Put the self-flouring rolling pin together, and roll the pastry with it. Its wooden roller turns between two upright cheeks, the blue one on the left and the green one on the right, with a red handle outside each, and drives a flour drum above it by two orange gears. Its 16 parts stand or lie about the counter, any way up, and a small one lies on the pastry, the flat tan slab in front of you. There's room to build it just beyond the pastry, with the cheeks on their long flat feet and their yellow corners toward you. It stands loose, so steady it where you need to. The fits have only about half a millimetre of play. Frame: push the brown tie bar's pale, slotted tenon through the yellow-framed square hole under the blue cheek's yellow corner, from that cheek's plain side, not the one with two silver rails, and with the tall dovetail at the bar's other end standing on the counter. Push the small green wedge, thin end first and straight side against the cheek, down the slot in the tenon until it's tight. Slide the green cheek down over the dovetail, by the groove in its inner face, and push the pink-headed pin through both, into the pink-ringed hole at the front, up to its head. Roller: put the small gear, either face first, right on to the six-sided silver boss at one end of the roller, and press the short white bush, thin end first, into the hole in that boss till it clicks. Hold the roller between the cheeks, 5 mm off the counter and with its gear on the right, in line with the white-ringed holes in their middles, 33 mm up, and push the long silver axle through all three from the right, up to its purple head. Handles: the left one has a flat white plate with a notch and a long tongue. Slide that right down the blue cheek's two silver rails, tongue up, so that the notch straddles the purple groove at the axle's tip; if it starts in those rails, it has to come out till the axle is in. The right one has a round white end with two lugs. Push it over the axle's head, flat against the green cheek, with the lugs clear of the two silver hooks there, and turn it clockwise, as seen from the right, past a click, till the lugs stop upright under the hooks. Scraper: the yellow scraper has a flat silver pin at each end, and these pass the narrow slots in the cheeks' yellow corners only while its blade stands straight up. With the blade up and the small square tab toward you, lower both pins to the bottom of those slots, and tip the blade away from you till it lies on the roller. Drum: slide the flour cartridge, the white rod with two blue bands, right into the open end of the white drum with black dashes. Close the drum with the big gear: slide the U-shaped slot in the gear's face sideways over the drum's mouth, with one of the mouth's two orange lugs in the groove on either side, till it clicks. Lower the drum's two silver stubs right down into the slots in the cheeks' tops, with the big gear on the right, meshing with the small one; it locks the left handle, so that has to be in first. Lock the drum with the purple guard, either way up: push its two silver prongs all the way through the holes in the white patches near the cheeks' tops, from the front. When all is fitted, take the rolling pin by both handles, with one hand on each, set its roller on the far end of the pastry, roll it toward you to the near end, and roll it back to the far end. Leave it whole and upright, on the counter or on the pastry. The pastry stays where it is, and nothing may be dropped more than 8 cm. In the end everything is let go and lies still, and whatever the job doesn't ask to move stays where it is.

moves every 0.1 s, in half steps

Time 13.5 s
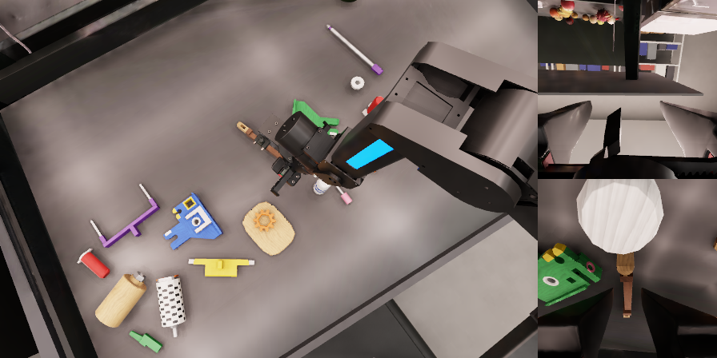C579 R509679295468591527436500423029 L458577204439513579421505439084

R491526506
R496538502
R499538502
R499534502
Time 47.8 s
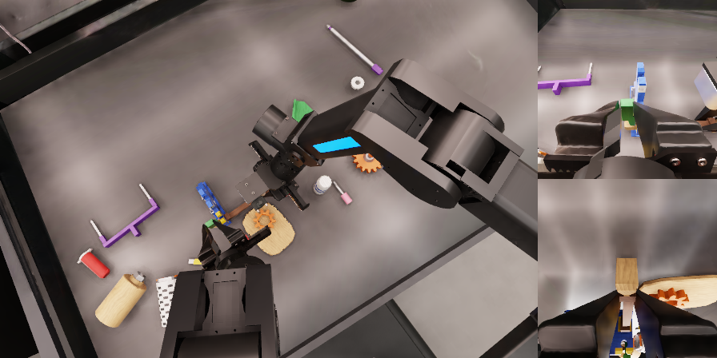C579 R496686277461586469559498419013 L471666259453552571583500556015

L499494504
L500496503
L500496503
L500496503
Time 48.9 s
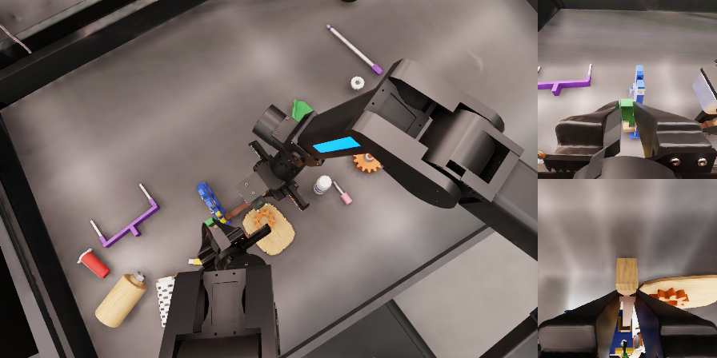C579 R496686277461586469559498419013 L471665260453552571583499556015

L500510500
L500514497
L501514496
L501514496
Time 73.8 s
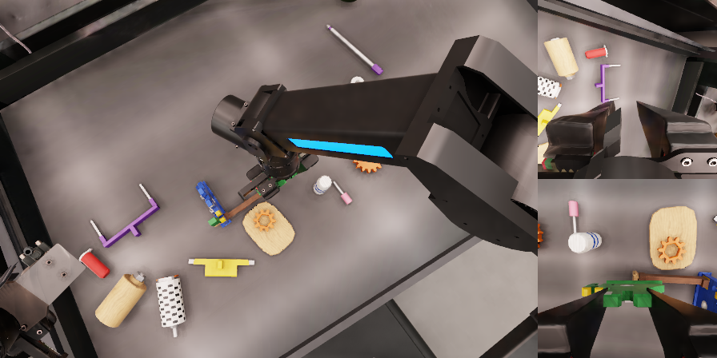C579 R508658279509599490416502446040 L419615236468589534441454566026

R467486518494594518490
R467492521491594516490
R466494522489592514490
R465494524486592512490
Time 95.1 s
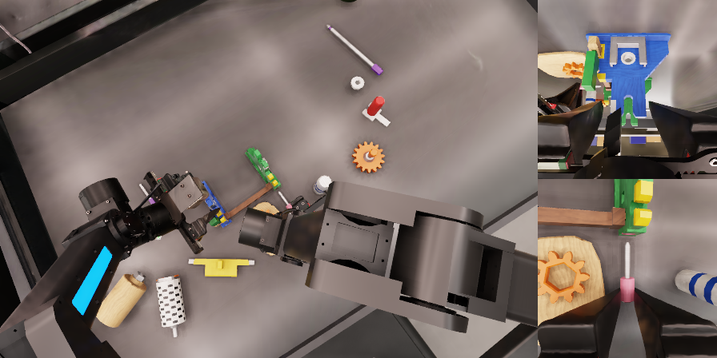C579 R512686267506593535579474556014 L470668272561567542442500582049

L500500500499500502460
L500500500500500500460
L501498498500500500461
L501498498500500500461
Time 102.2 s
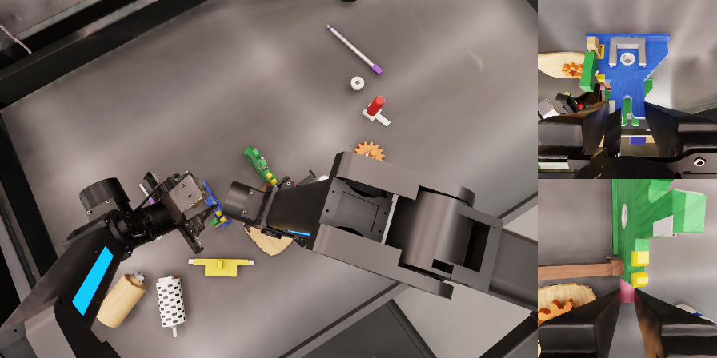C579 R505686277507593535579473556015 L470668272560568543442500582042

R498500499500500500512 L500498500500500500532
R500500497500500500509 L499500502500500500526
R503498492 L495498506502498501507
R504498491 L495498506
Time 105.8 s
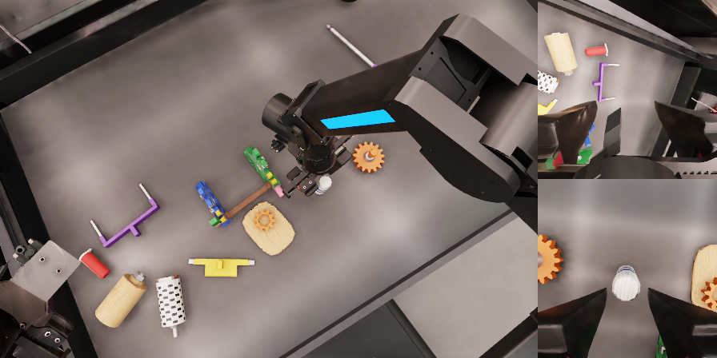C579 R527672281517597480425499433044 L419615236468588534435453560071

R502504501
hold
hold
hold
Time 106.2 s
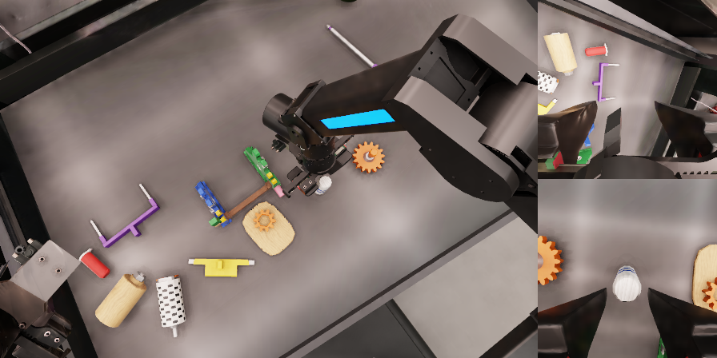C579 R527672281517596480425499434044 L419615236468588534435453560071

hold
hold
R501506498
R504514495
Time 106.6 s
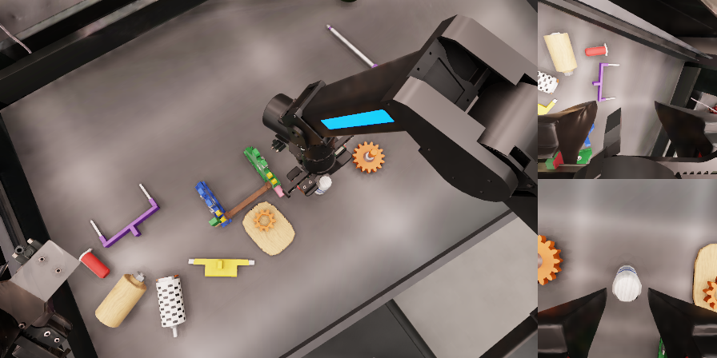C579 R527673281516597480425499434044 L419615236468588534435453560071

R503526492
R504532491
R502530491
R499526494
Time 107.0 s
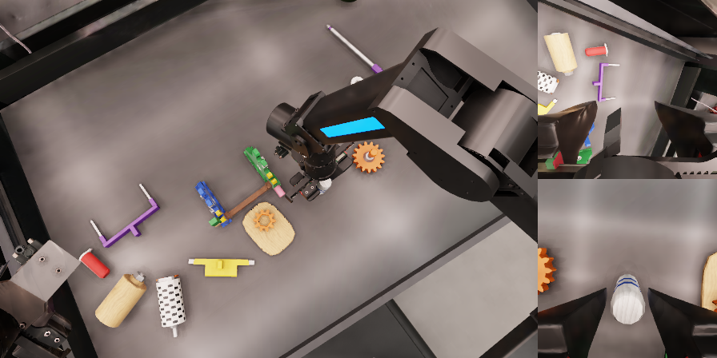C579 R529679279517596479425499434044 L419615236468588534435453560071

R498518496
R497510498
R496504499
hold
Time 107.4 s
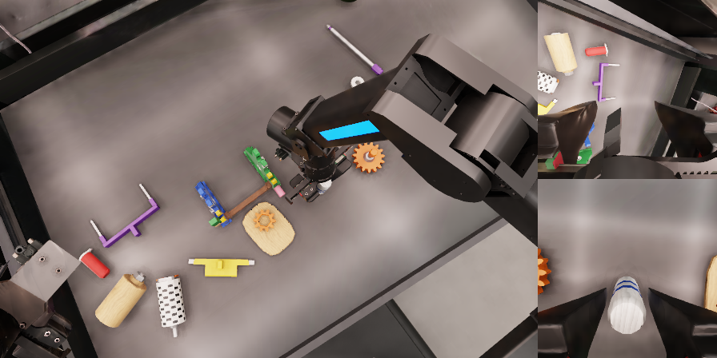C579 R529681279517597480425499434044 L419615236468588534435453560071

hold
hold
R498500499500498500460
R498500499500498500460
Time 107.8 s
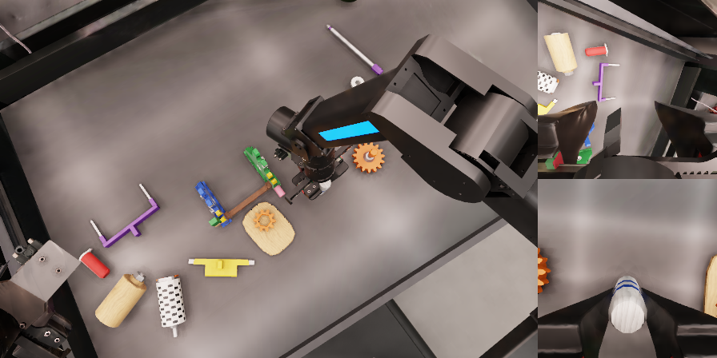C579 R529681279516597480425499434028 L419615236468588534435453560071

R500500500500498500472
R500500500501498498474
R500500500501498498474
R500500500500500500474
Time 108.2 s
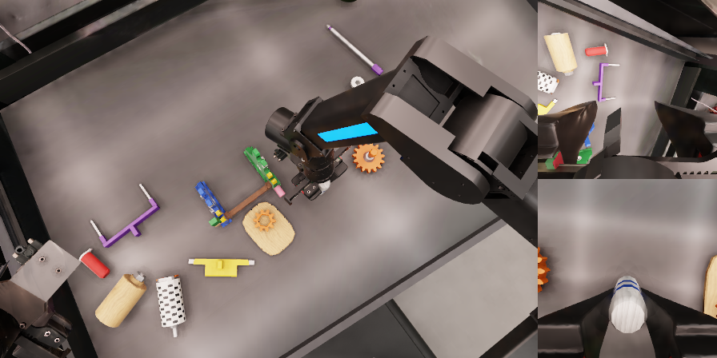C579 R528681279517597480425500434027 L419615236468588534435453560071

hold
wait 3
R501492498
R500484500
R500468500
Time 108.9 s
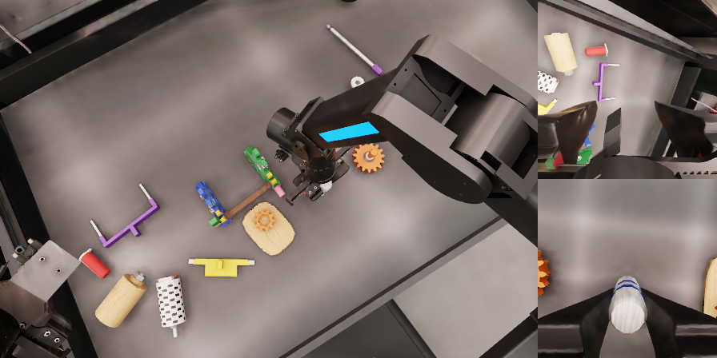C579 R529680278517596480425499434027 L419615236468588534435453560071

R496450505
R494442498
R494442488
R482462460500504500490
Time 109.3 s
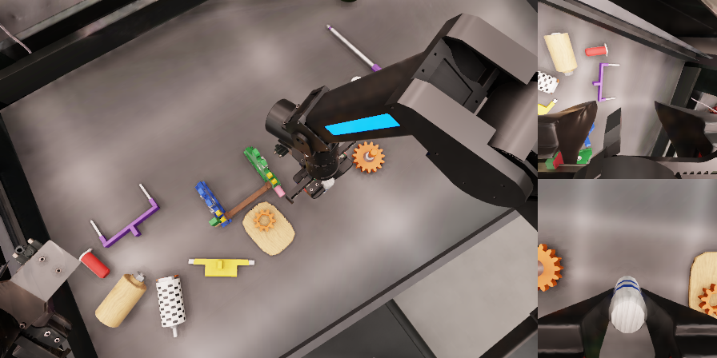C579 R528671277517597480425499434027 L419615236468588534435453560071

R473482435500510500490
R467510413500514500490
R466526405502516501490
R473534423502514501490
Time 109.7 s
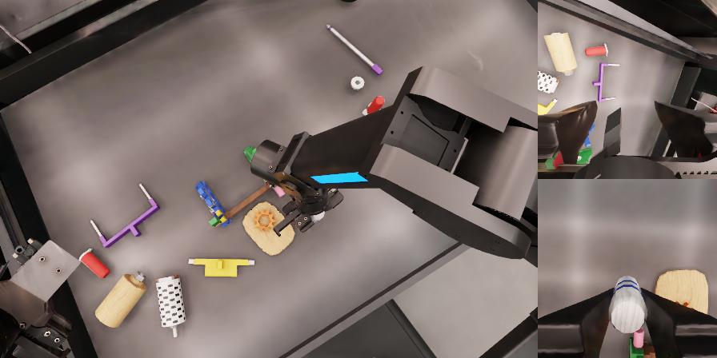C579 R523673261516597479421499438027 L419615236468588534435453560071

R486536442500512500490
R493528472500510500490
R496520489502506501490
R497510500
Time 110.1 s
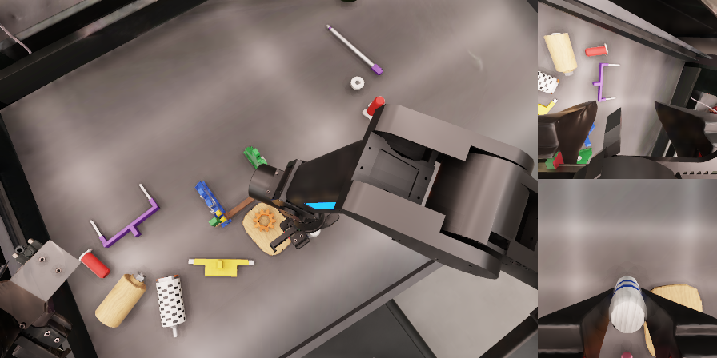C579 R522678255515596478419499442027 L419615236468588534435453560071

R497502500
hold
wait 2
R500504500504500501490
R502510504507500500490
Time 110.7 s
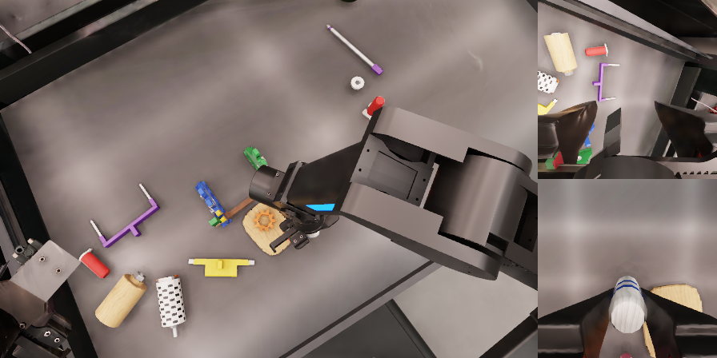C579 R522679255514597479419499442027 L419615236468588534435453560071

R499514504508500503490
R500516503508502503490
R502512501
R500508503
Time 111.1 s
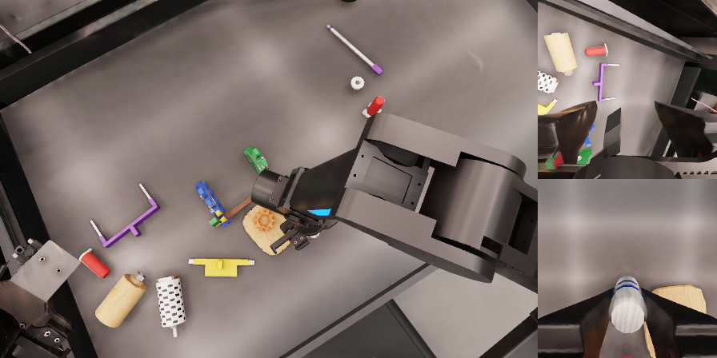C579 R522681255512598482418499442027 L419615236468588534435453560071

R500504503
hold
hold
hold
R500502503500500500532
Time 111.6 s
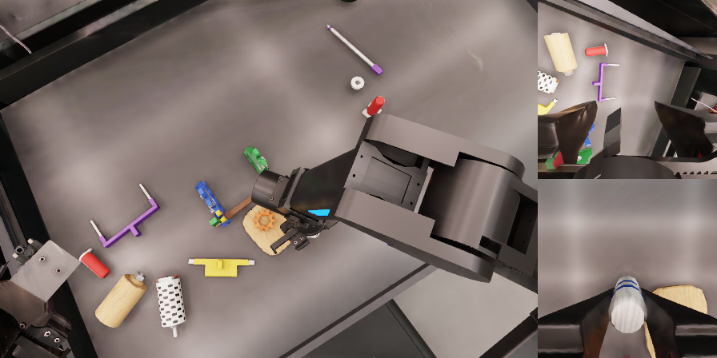C579 R522681255512598482418499443030 L419615236468588534435453560071

R500502503500500500532
R500500503500500500526
R500500500500500500507
hold
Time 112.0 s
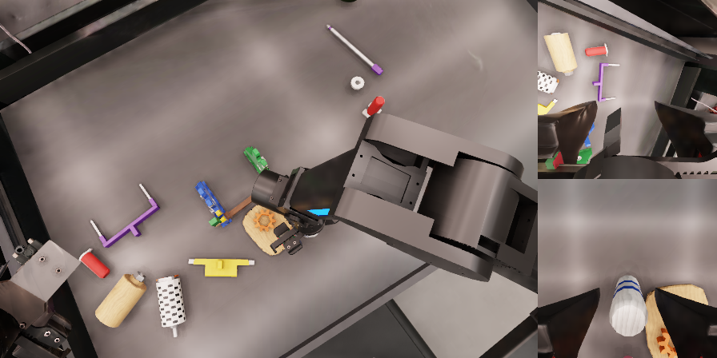C579 R522681255512598482418500443058 L419615236468588534435453560071

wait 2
R498490503
R498482506
R496460509
R493444510
R492434511
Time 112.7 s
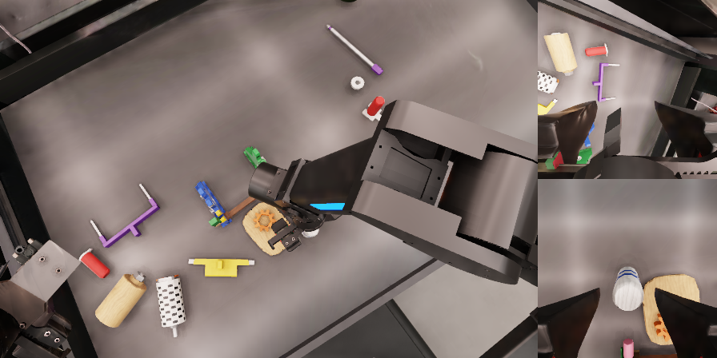C579 R521674257511598482417499444058 L419615236468588534435453560071

R494430511
R498432523500500500496
R501438536502502501500
R514460572504512501492
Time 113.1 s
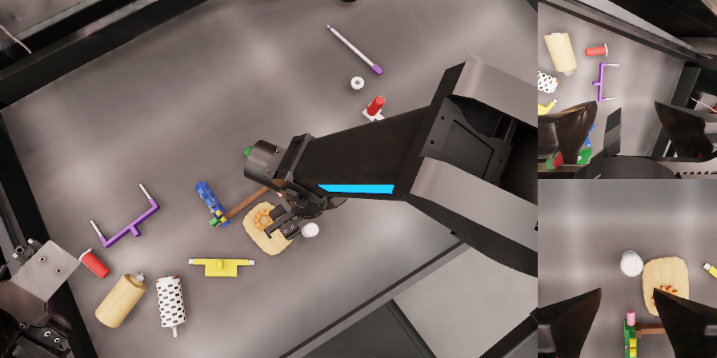C579 R519662263510598483417499445054 L419615236468588534435453560071

R525478601506518502494
R542496628509526504492
R552506635511528506495
R563514634511526506493
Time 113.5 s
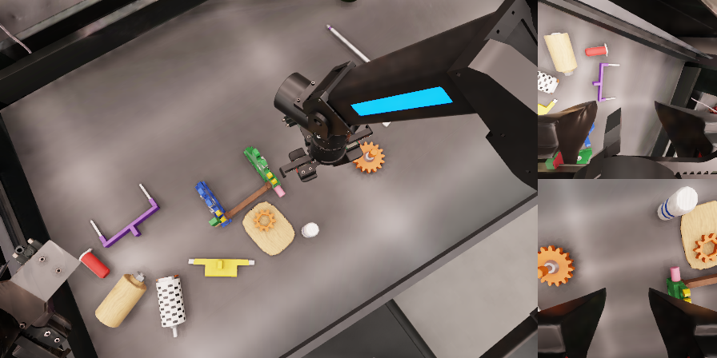C579 R528662287504599487408499462044 L419615236468588534435453560071

R571514629512526504495
R583512623512526504500
R589512618512526504500
R598514607512524501500
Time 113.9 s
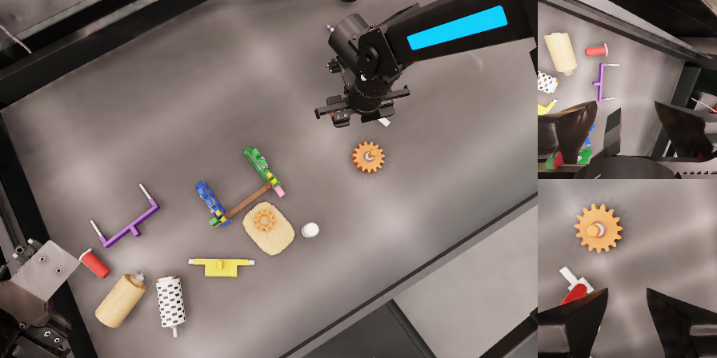C579 R545664311500600494402499481041 L419615236468588534435453560071

R599514598512524501500
R581524572510518500500
R562536554507512500500
R530536527504504501500
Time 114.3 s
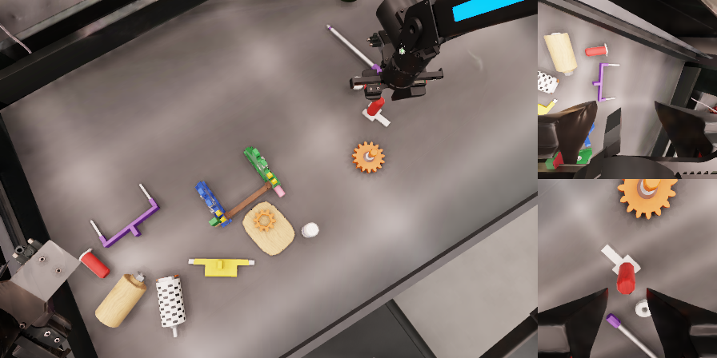C579 R561670323501600498400500494041 L419615236468588534435453560071

R504530511
R495516506
R495506504
R495500504
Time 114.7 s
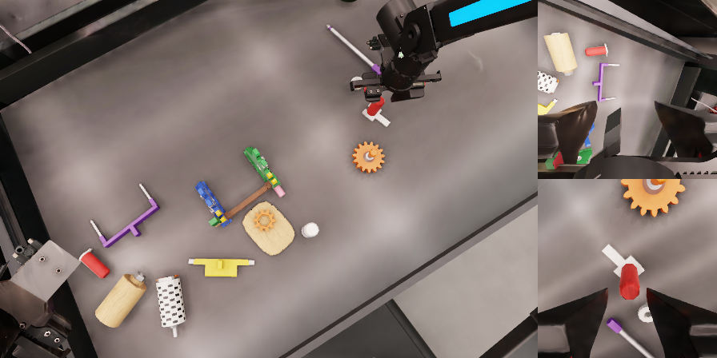C579 R561673324500600499400500493041 L419615236468588534435453560071

R495500504
R496500502
R496500502
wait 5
R499508502
R497514500
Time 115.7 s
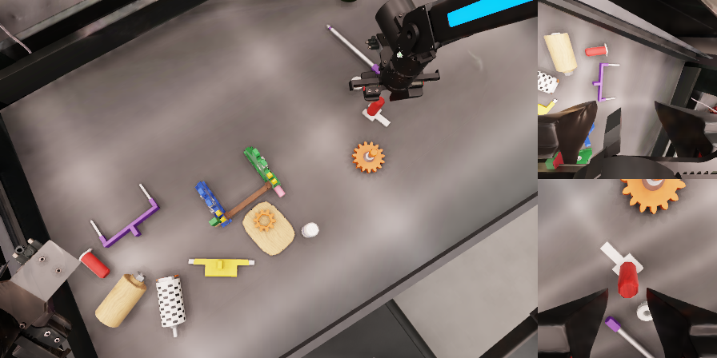C579 R561673324500600500400500492041 L419615236468588534435453560071

R498526499500502500500
R500532500
R500532500
R500528500
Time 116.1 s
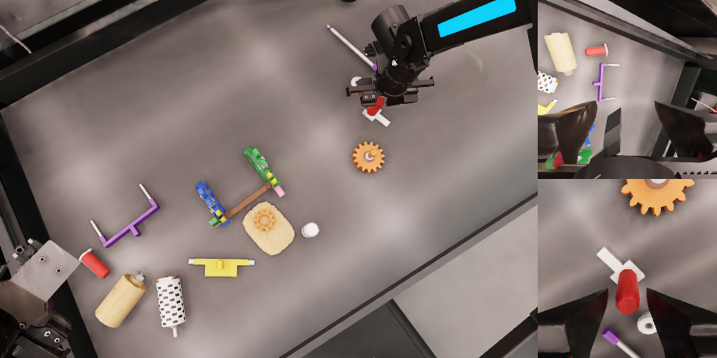C579 R561679324500600499400500492041 L419615236468588534435453560071

R499518502
R500510500
hold
hold
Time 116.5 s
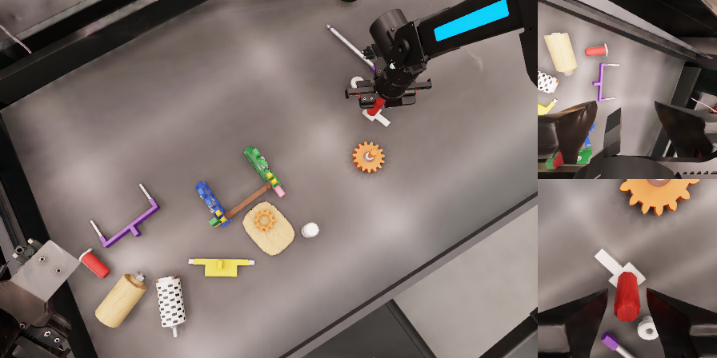C579 R561681324500600500400500492041 L419615236468588534435453560071

hold
hold
R500500500500502500460
R500500500500502500460
R500500500500502500476
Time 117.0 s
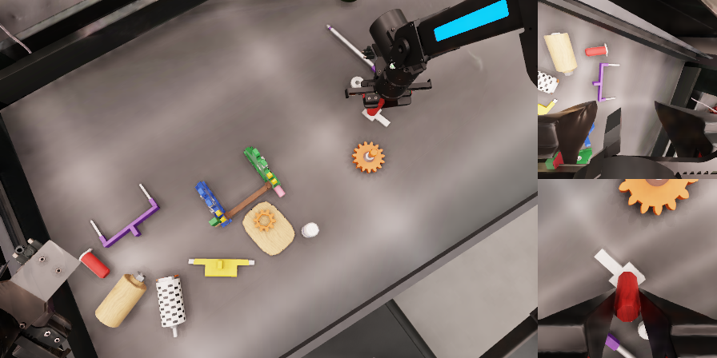C579 R561681324500600500400500493023 L419615236468588534435453560071

R500500500500500500478
R500500500500500500478
R500500500500500500478
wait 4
R500492500
R500482500
R492456494500496500490
R483434493500492500490
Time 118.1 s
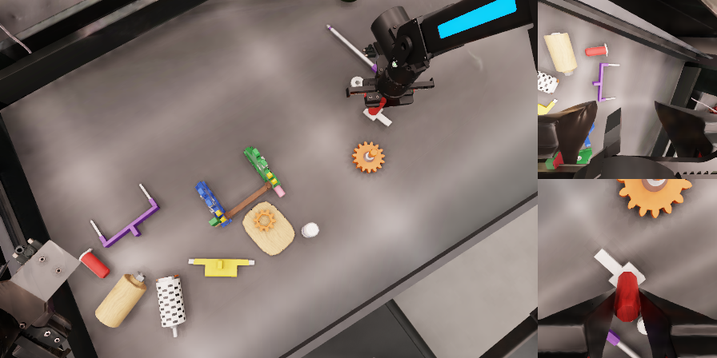C579 R560677324500600500400500493023 L419615236468588534435453560071

R462416474500484500490
R448410449500478500490
R432426420500470500490
R422444403500464500490
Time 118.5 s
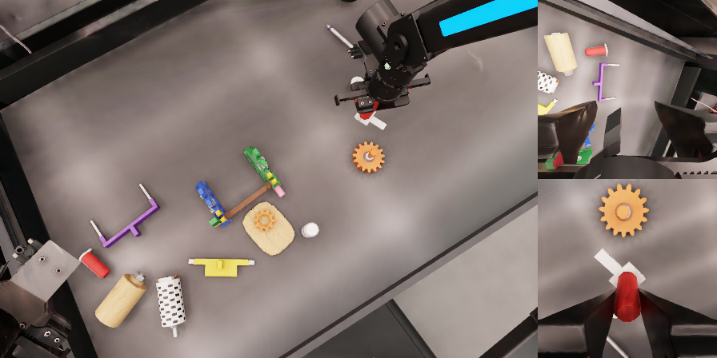C579 R549662312500600500402500478023 L419615236468588534435453560071

R427478387500460500490
R429500381502458501490
R444536391502460501490
R452558400503464502490
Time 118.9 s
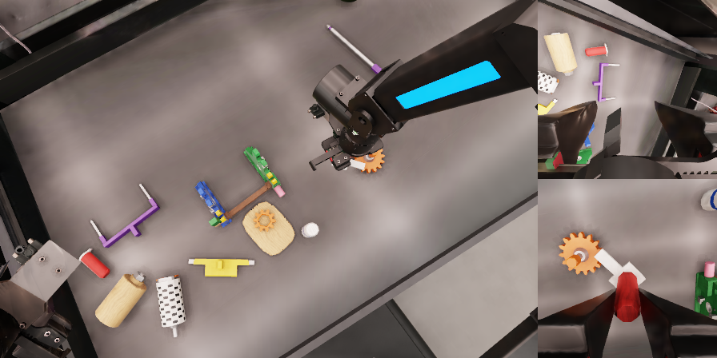C579 R537665288500600499412500452023 L419615236468588534435453560071

R473572425503474502490
R486576445502480501490
R492554477502490501490
R495532494
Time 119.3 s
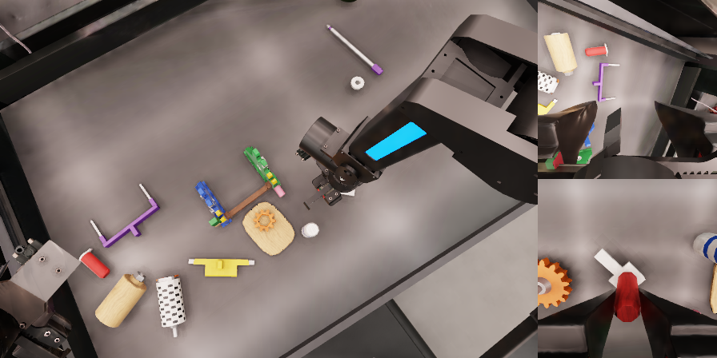C579 R535678278501600499418500442023 L419615236468588534435453560071

R494510505
hold
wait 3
R502504501
R502508501
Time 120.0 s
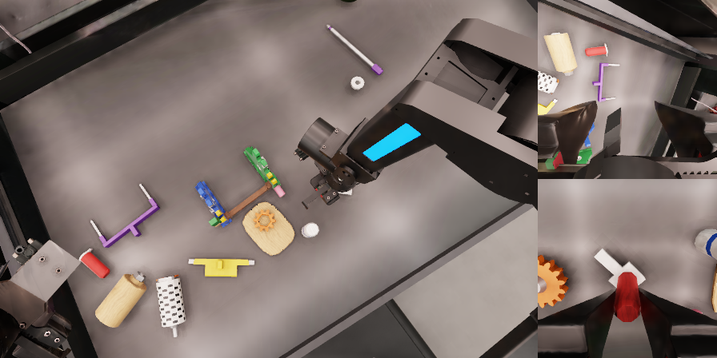C579 R534679279500600499418500442023 L419615236468588534435453560071

R502514501
R502516501
R500512500
R499506502
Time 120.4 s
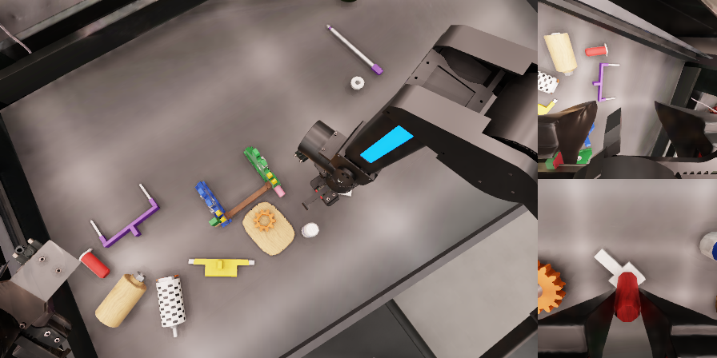C579 R534681278500600499419500442023 L419615236468588534435453560071

hold
hold
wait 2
R500500500500500500532
R502500501500500500532
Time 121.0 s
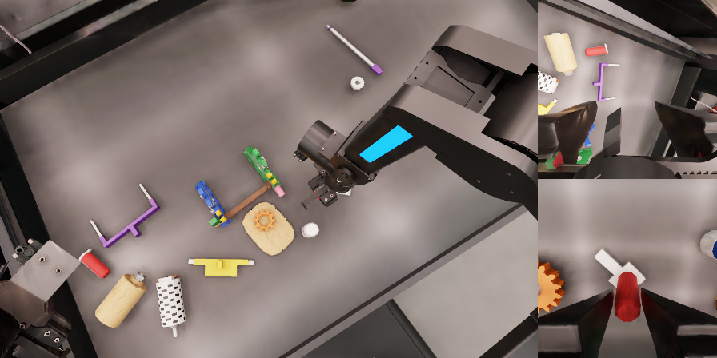C579 R534681279500600499419500442039 L419615236468588534435453560071

R501500498500500500525
R500500500500500500506
R501500498
R501500498
hold
R500492500
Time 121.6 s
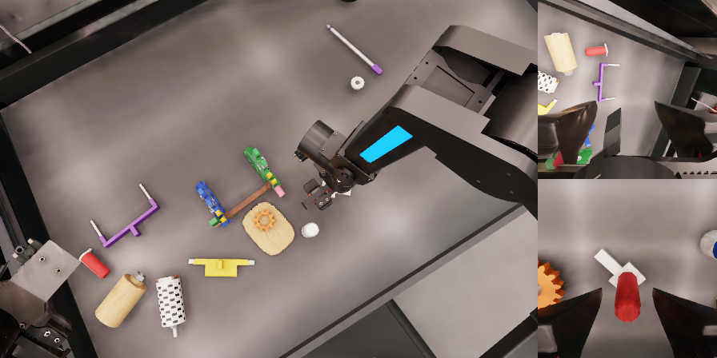C579 R534681279500600499419500442054 L419615236468588534435453560071

R500484500
R499464502
R495450504
R478442499500502500505
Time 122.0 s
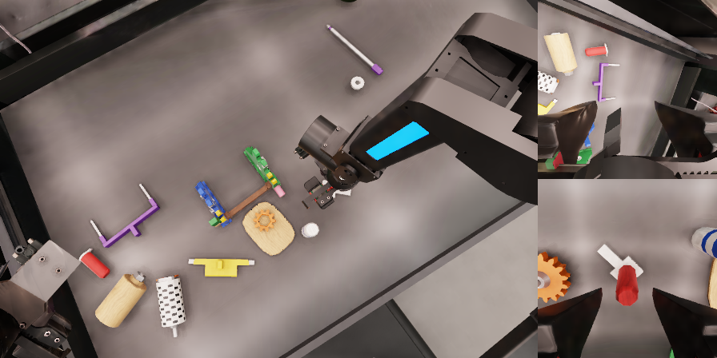C579 R533675279500600500419500442055 L419615236468588534435453560071

R465440494500502500505
R431452482500504500507
R404468472500504500505
R390496454498504499508
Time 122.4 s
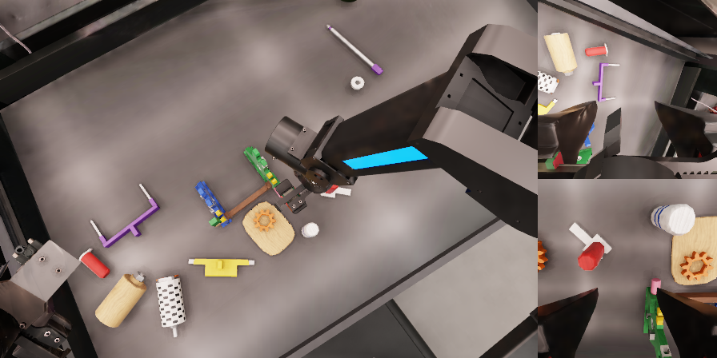C579 R518667276498600501419499442064 L419615236468588534435453560071

R392520440497506498506
R414542434498508496500
R426552438498508496500
R450546456500506497500
